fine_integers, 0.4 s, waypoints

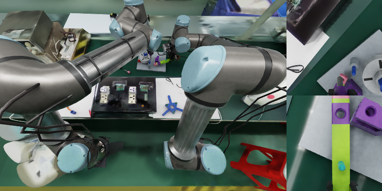R 676 -212 55, 0 0 -100, 94 34 0, 23. L 612 -44 201, 1 -30 -95, 74 64 -19, 21. Camera 76 1 753, 38 0 -93, 1 -100 0
67644,-21216,5451,-18105,-25672,-9,2264,61207,-4383,20107,12120,27270,-4120,2075

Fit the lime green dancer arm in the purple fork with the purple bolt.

68000,-21092,5332,-18091,-25664,3,13,61202,-4383,20103,12098,27292,-4133,0
